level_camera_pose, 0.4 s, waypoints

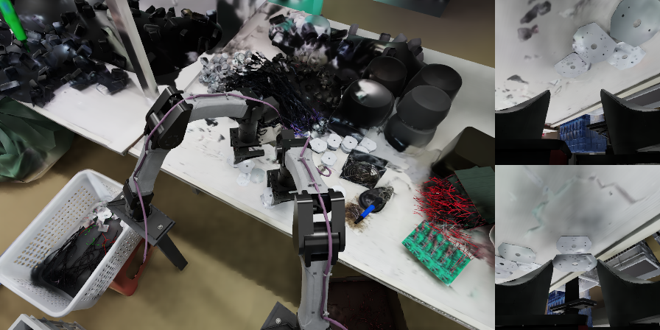R 84 860 420, -1 100 -2, 16 -2 -99, 63. L -42 847 577, -5 100 0, 17 1 -99, 74. Camera 908, 0 85 53, 100 0 0
R521715355499600498516498401063 L489712394495600500517501401074

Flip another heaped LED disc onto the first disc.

R520718355500600498516498401053 L490711394494600500517501401074
